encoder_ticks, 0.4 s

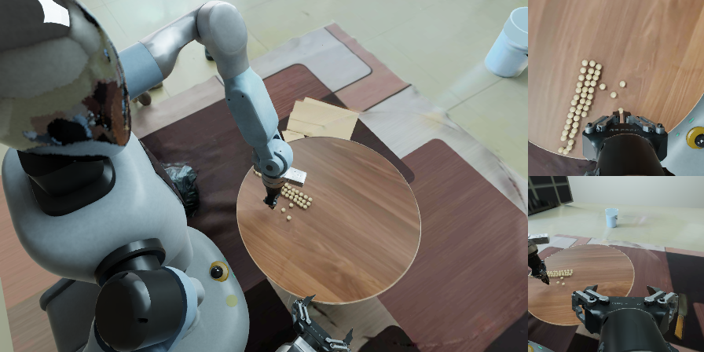R joints -110 77 71 136 18 -33 -38, 307 -323 266, 79 23 -57, 27 -96 -1, 104. L joints -37 -81 117 -91 -128 29 -19, 388 66 41, 0 0 -100, -77 -64 0, 9. Camera 83 -387 1152, 26 44 -86, 86 -51 0
797,2924,2857,3596,2258,1672,1614,104,1625,1122,3375,1009,591,2383,1837,9

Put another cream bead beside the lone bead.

797,2924,2857,3596,2258,1672,1614,104,1652,1104,3368,1034,585,2381,1828,5
